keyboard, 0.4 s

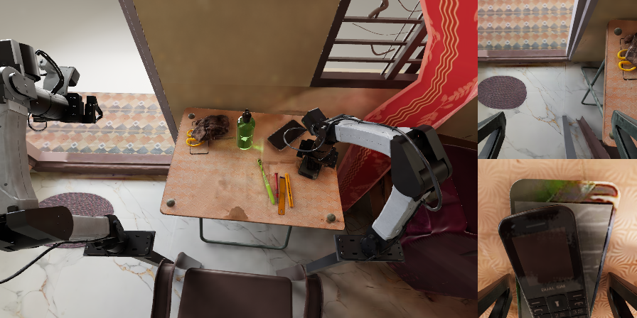R 293 820 443, 5 99 9, 93 -1 -38, 88. L -412 527 422, -1 87 49, 100 1 -1, 98. Camera 835, 1 88 48, 100 -2 0

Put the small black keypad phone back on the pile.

R> w3 q7
